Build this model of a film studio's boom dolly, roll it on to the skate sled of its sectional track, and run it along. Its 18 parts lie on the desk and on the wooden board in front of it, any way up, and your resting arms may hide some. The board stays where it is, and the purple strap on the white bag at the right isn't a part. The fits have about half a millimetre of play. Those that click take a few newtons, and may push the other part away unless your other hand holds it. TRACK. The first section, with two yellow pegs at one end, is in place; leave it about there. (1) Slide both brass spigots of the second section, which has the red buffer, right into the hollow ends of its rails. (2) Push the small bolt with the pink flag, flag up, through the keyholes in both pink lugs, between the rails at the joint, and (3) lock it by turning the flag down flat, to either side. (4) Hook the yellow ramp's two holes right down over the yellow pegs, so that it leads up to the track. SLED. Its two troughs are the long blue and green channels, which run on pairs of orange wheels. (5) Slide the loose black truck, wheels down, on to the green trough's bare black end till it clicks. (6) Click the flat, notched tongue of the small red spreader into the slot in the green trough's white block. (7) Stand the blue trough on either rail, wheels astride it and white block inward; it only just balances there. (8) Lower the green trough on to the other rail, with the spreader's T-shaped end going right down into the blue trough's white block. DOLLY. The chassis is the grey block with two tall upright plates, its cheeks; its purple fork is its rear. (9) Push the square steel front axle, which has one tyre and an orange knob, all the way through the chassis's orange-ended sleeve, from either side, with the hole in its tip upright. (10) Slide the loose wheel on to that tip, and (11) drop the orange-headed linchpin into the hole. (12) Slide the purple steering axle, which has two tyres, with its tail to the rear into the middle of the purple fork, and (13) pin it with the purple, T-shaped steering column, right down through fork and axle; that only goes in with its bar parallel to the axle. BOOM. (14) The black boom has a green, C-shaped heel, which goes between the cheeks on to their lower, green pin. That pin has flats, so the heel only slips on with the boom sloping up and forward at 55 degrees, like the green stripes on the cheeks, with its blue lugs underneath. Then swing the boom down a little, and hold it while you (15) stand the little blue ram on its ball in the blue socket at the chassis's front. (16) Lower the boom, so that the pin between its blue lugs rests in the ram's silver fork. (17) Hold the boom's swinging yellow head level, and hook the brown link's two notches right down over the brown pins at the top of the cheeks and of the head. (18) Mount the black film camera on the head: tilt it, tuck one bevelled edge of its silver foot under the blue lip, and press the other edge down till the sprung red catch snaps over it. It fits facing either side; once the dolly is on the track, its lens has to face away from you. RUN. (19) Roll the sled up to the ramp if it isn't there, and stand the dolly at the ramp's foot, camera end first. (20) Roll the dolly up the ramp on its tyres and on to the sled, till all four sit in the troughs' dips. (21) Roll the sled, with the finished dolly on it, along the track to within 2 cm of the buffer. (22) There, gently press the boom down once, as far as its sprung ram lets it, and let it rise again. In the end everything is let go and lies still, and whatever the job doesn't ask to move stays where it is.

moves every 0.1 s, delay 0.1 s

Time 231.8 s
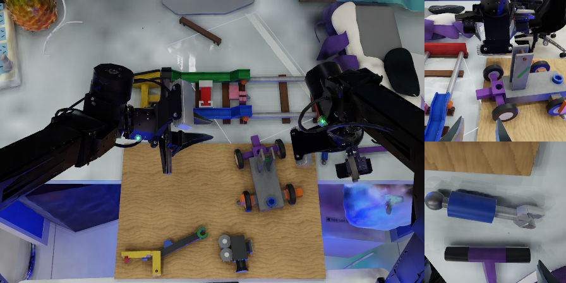C568 R570709327535594502492501600074 L502683328593535505505503400023

R502505501
R503506501
R502505501500500499460
R501502501500500499460
